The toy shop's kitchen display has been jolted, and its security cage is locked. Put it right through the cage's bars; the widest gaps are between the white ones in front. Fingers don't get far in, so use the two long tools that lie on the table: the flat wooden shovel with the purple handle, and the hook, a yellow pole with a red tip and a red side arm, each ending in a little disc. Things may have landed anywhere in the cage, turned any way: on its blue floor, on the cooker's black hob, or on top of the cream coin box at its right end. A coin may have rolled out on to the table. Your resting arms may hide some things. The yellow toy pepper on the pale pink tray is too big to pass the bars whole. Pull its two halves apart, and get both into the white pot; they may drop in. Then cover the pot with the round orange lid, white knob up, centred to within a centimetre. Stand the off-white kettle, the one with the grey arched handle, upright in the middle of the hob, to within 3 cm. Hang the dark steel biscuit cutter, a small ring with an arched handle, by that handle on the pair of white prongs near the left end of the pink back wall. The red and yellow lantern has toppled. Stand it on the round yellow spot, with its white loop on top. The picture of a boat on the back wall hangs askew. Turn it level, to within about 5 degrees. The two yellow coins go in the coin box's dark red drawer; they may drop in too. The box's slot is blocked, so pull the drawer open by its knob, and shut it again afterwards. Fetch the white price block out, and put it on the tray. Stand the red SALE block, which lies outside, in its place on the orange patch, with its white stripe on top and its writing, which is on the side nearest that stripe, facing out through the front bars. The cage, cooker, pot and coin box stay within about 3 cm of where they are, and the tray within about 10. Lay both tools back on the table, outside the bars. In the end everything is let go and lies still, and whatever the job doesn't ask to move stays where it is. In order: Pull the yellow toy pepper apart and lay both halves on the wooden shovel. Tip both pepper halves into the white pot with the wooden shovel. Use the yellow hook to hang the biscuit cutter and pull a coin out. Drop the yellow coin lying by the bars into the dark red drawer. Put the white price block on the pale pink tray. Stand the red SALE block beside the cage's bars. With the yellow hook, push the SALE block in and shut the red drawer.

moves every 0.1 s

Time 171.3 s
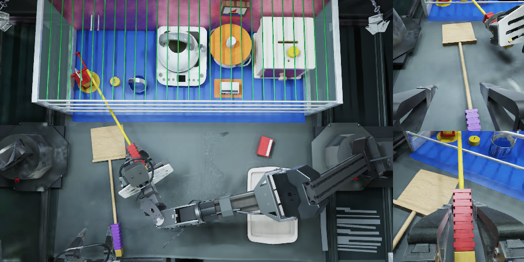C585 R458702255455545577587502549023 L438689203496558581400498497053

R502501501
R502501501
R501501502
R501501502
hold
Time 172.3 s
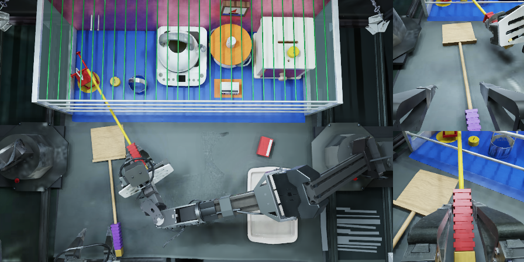C585 R458702255455545578587502549023 L438689203496558581400498497053

hold
hold
hold
hold
hold
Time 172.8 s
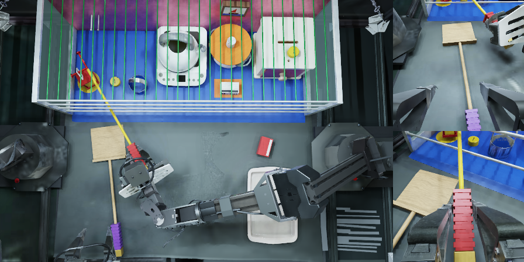C585 R458702255455545578587502549023 L438689203496558581400498497053

hold
hold
hold
hold
hold
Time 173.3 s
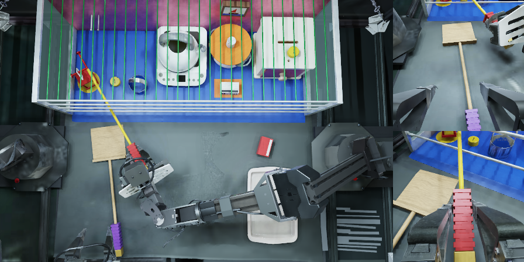C585 R458702255455545578587502549023 L438689203496558581400498497053

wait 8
R507499506500497499490
R514497511499494498490
R516491515498492499490
R514483517498492501490
R510486514498494502490
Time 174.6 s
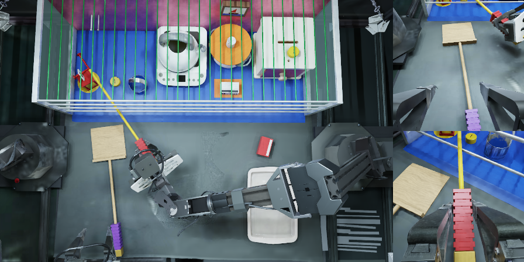C585 R464703259450547573582500557023 L438689203496558581400498497053

R509489510497495500490
R508490507497495499490
R505490504498496500490
R501489503497499500490
R498487501496500500490
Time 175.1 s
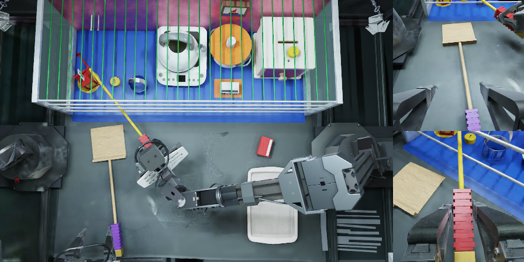C585 R466702261447550568579500562023 L438689203496558581400498497053

R499487500495500499490
R497485500495500499490
R496485500495501500490
R496484500495501500490
R497488501496501500490
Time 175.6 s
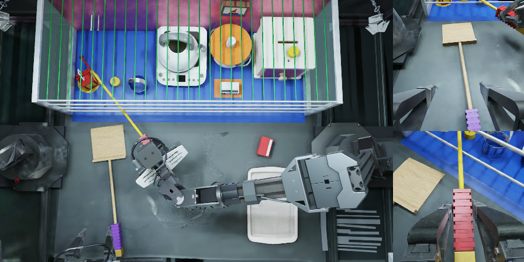C585 R467700261449556565579499562023 L438689203496558581400498497053

R498491500497501501490
R497491499
R496490500
R497491500
R497491500
R496490500
R496490500
R496490500
R497491500
R497491500
R497491500
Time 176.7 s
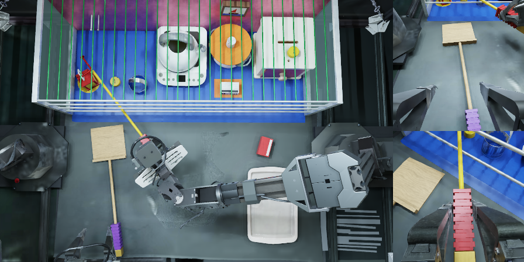C585 R467700261450557565579500561023 L438689203496558581400498497053

R498492500
R497492500
R497493501
R498496501
R499496501
R499495500
R499496500
R499496500
R499496500
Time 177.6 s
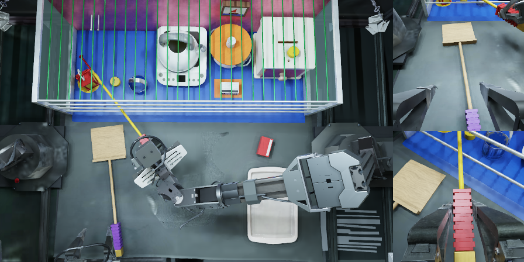C585 R466699261449557565579501561023 L438689203496558581400498497053

R499497501
R499498500
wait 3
R499498499
hold
hold
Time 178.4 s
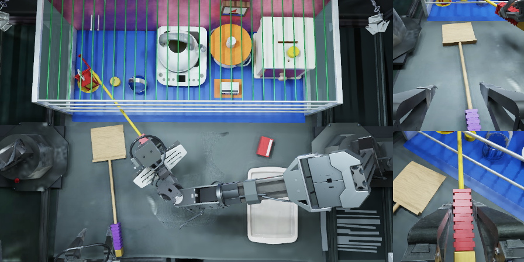C585 R466698261449557565579502561023 L438689203496558581400498497053

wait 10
R501501501
R502500502
R503501503500502500490
R504502503
R505503503500503499490
R505503503
R505503503500503499490
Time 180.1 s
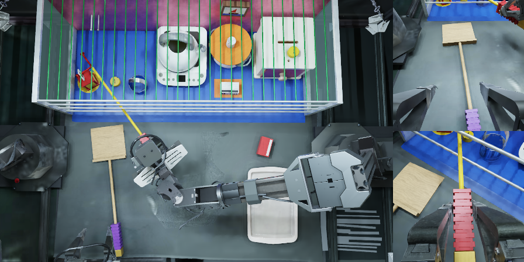C585 R467698262450557566580501560023 L438689203496558581400498497053

R505503503
R505502503500503499490
R505503503500503499490
R504503504
R502502501
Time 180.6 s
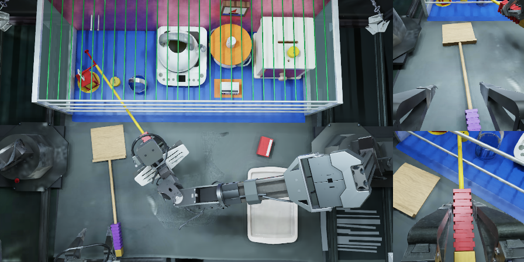C585 R468698262453557567582500558023 L438689203496558581400498497053

R502501501
R502503502
R502502502
R502502502
R502502502
R502502501
R502502502
R502502501
R502502502
R502502501
R502502501
R502502501
R501502502
R501502501
R501502501
R501502501
hold
R508502491
R516501481499501499490
R522498471
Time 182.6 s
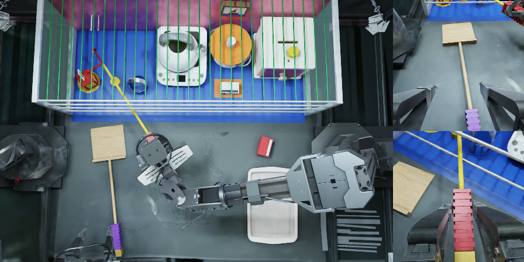C585 R472698261455558568584501555023 L438689203496558581400498497053

R523497460499500499490
R516498468
R517499470
R520499471499500500490
R524499466
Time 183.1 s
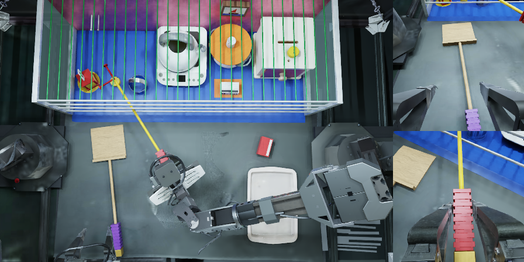C585 R480696249456559568584502554023 L438689203496558581400498497053

R517500471
R517501469499498499490
R520501469
R524500465
R518500471
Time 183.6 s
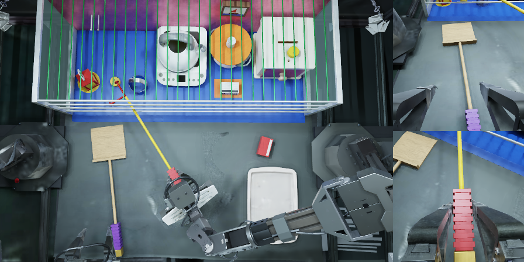C585 R488695236455560567584503554023 L438689203496558581400498497053

R519501470499499499490
R522501470
R525501466
R518501472
R518501470500499499490
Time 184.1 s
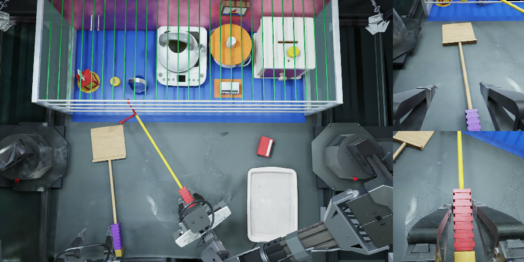C585 R496695224455561566584504554023 L438689203496558581400498497053

R519500469499500500490
R522498465
R516498469
R515483470495500499490
R515470472491502499490
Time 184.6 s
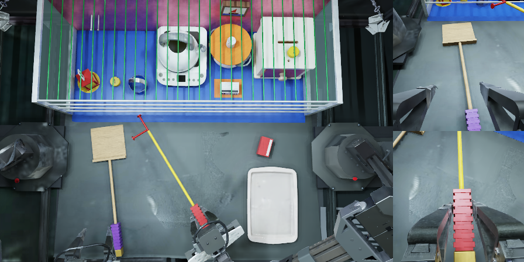C585 R504691212457564564585505552023 L438689203496558581400498497053

R509452483486504498490
R502442493484504497490
R498437503482504497490
R495437511482505497490
R494437514481506497490
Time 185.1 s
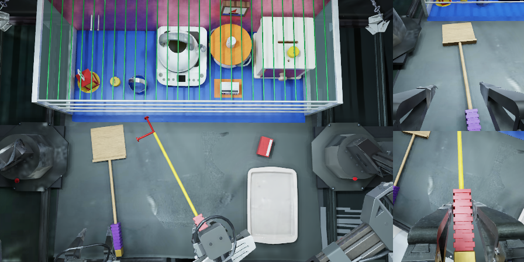C585 R505665212464580548589514544023 L438689203496558581400498497053

R494438514481505497490
R494440514482504497490
R494444516482504497490
R493457513486504497490
R493471509490502497490
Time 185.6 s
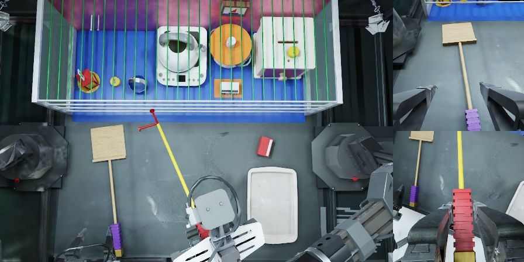C585 R503639220470591529593521531023 L438689203496558581400498497053

R494488502495500498490
R496497496497498499490
R496504494
R496506495
R495506495
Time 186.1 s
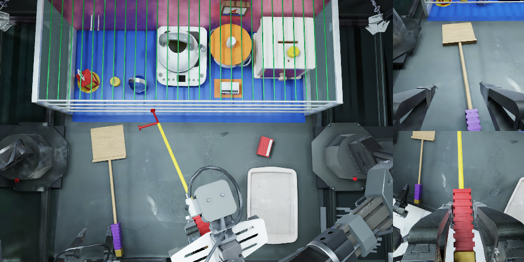C585 R503635220470592526593522530023 L438689203496558581400498497053

R496506495
R496506495
R496506495
R495506496
R495506496
R496506495
R495507495
R495507495
R496506495
R496507496
R496507496
R495507495
R495507495
R495507496
R496507496
R496508495
R496507495
R496506495
R495507495
R496508495
R496507495
R495507495
R495507495
R496507496
R496507496
R495507495
R494510493501497498490
R493512492501497498490
R491514491501497498490
R491513492501497498490
R492512492501497498490
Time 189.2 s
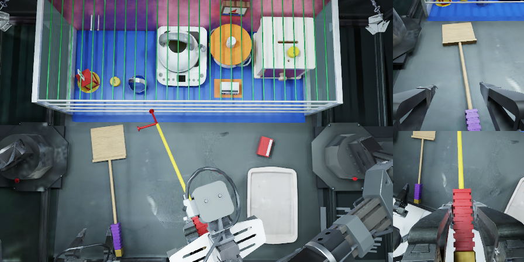C585 R503636220470592526593522531023 L438689203496558581400498497053

R494510493501497498490
R494510493501497498490
R496507496500499499490
R499504498
R499504498
R498504497
R498504497
R498505497
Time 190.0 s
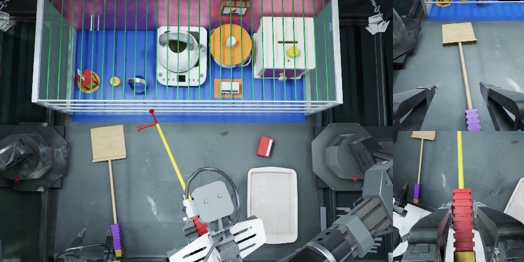C585 R503636220470592526593521531023 L438689203496558581400498497053

R498505496
R497504496
R497505496
R498505496
R498505496
R497504497
R497504497
R497504497
R497505496
R497505496
R497504497
R497504497
R498505497
R497504497
R497504497
R497504497
R497504497
R497504497
R498504497
R497504497
R497504497
R497504497
R497504497
R496507495
R495509494
R495508494
R496508495
R497508495
R497508495
R498506497
R499504499
R499504499
R499504498
R499504498
R499504498
R498504499
R498504498
R498504498
R499504498
R498504498
R498504498
R498504498
R498504498
R498505498
R498505498
R498503499
R498504498
R498503498
R498505498
R498503498
R498503498
R498504498
R498505498
R498504499
R498504498
R498504498
R497505497
R496507496
R496507496
R497507496
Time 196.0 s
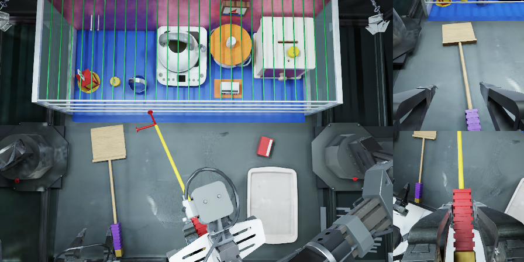C585 R502636220470592525592522531023 L438689203496558581400498497053

R497507496
R497507496
R498506498
R499504499
R499504499
R499504498
R499503498
R499504498
R499504498
R498503498
R499504498
R498504499
R498504498
R498503498
R498503498
R498504499
R498504498
R494511503
R490519507
R487524516
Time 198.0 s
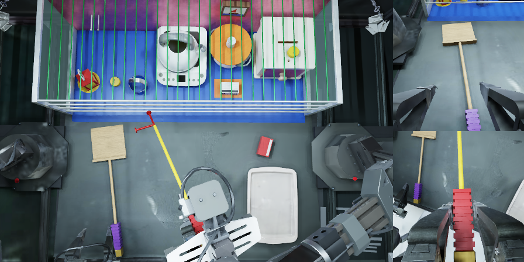C585 R501639221470592525592521532023 L438689203496558581400498497053

R486524524
R485522529
R486519529
R486523528500499499490
R486526526500499498490
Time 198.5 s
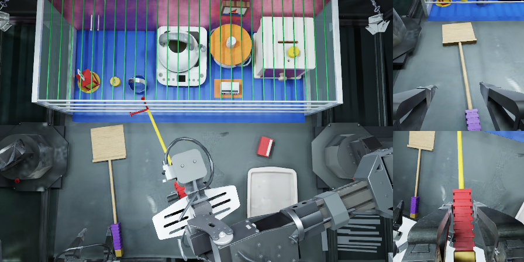C585 R495649232471592525593520532023 L438689203496558581400498497053

R490519517
R490519517
R489521518499499498490
R487519520497500498490
R486514522496501499490
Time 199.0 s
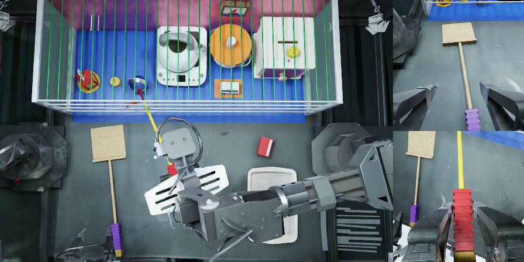C585 R491654241472593523593521531023 L438689203496558581400498497053

R486513523496501499490
R485511520496501500490
R488514516
R491517513499500499490
R492519511501499499490
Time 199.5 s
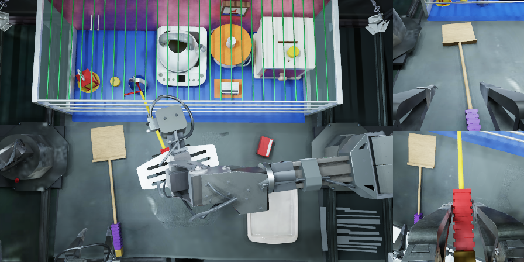C585 R486658249471594520593523528023 L438689203496558581400498497053

R493521510
R497517502504499501490
R501512495507499504490
R502506493505498504490
R503500488505497504490
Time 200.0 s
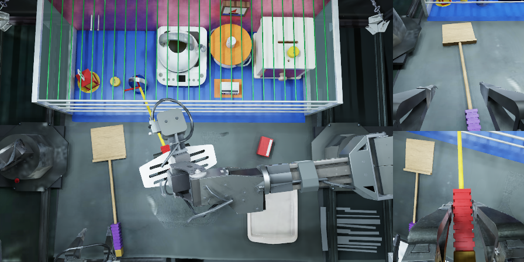C585 R486664250469592526593523530023 L438689203496558581400498497053

R503501489505498503490
R503502491505499503490
R503503491504499503490
R502502493504499503490
R501497497502499503490
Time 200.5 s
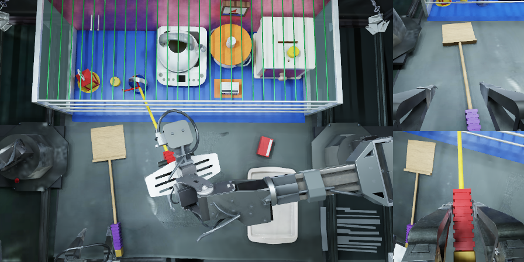C585 R487666247466589531592524531023 L438689203496558581400498497053

R499495500
R499494501
R499496501
R499496500
R499496500
R500497500
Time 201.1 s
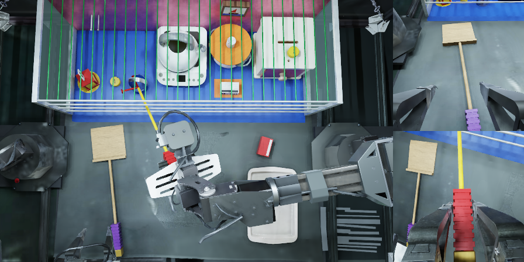C585 R487665247465588531592525531023 L438689203496558581400498497053

R500498500
hold
hold
hold
R503508493505500502490
R506514486510500504490
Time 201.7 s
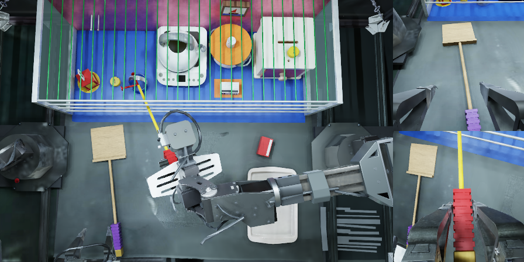C585 R488666248464587535592526531023 L438689203496558581400498497053

R508521479514499506490
R510524474516497507490
R506530479517498508490
R503536486518499508490
R489529499513502510490
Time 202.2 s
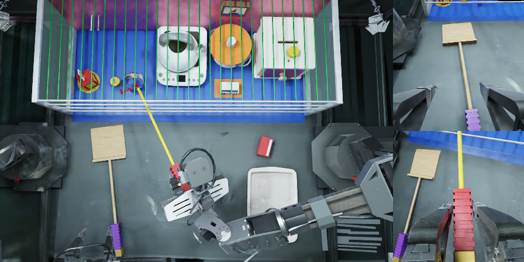C585 R490676239453572552588531536023 L438689203496558581400498497053

R477527507508505510490
R470519513504507511490
R467517516502507511490
R465513517501507512490
R465512516500507512490
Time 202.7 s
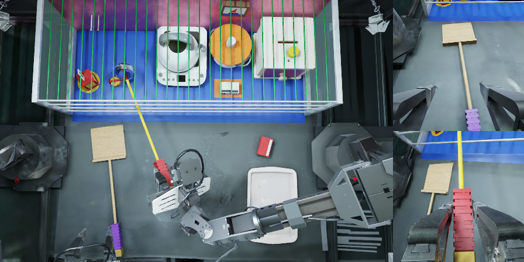C585 R478682243447561559584546529023 L438689203496558581400498497053

R464512516500508512490
R464510515500508512490
R464510516501508512490
R464508517501507512490
R464508517501507512490
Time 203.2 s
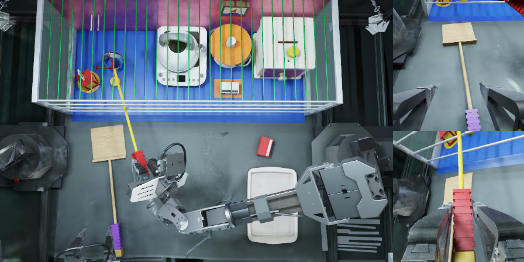C585 R463685249443551564576562519023 L438689203496558581400498497053

R463506518501508512490
R465506518500508512490
R468504517501507511490
R476503514501506508490
R480503512501505507490
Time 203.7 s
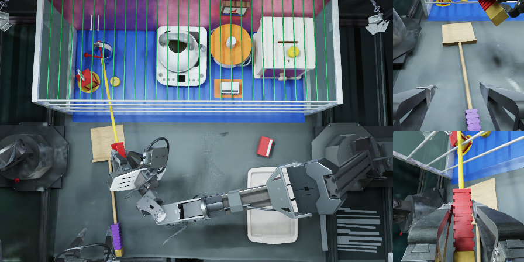C585 R449687255441543569567574511023 L438689203496558581400498497053

R483502510501504506490
R486503510501504505490
R488503509501504504490
R490503508501503504490
R494502506501502503490
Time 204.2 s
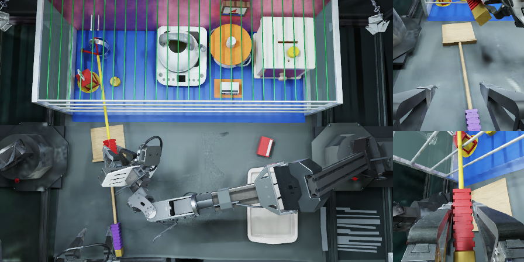C585 R444688257441540570562578508023 L438689203496558581400498497053

R497496505
R498489504501501502490
R498490504
R499492504
R499493503
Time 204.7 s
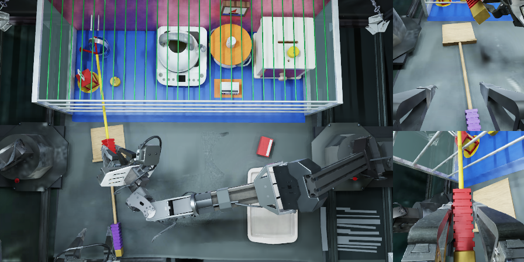C585 R443687257441539571561579508023 L438689203496558581400498497053

R499493503
R499493503
R500493504
R500494504
R500495503
R499494503
R500494503
R500494503
R500494504
R500494503
R500494504
R499495503
R499495502
R499497502
R500497502
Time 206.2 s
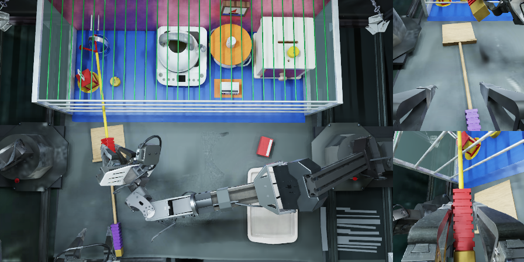C585 R443686258441538571561579508023 L438689203496558581400498497053

hold
R500497501
hold
R500497501
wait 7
R498502501
R496505503501499499490
R495506507
R496507510
R498505513500500500490
R500502513
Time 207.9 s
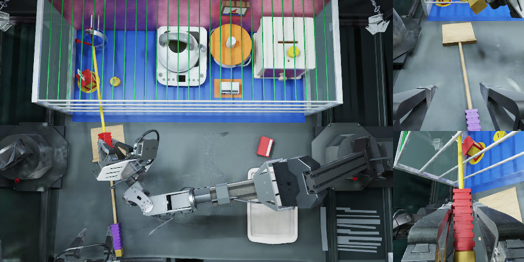C585 R442684262441537572560579509023 L438689203496558581400498497053

R501504514
R501503513
R501500512
R501498510
R501498508
